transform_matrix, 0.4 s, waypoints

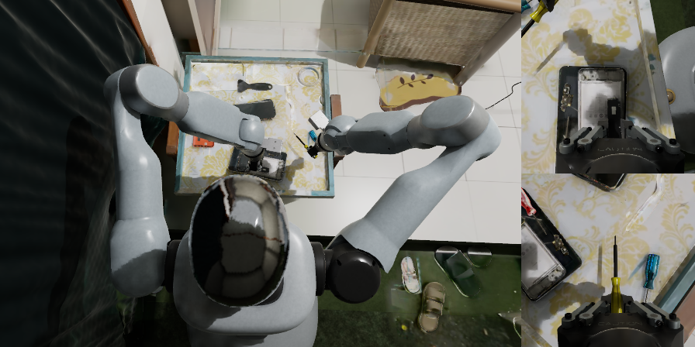R 430 -201 58, 18 15 -97, 63 -77 0, 14. L 366 -21 49, -2 -12 -99, -98 18 0, 18. Camera -40 -26 1278, 30 0 -95, 2 -100 1
right matrix: 0.750 0.635 0.185 0.430 0.616 -0.773 0.153 -0.201 0.240 -0.001 -0.971 0.058; gripper: 0.014
left matrix: -0.176 -0.984 -0.019 0.366 -0.977 0.177 -0.115 -0.021 0.117 -0.001 -0.993 0.049; gripper: 0.018

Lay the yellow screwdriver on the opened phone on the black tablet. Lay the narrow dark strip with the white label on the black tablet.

right matrix: 0.750 0.635 0.184 0.430 0.617 -0.772 0.153 -0.201 0.239 -0.001 -0.971 0.058; gripper: 0.000
left matrix: -0.222 -0.975 -0.026 0.365 -0.967 0.224 -0.119 -0.033 0.122 -0.002 -0.993 0.031; gripper: 0.031
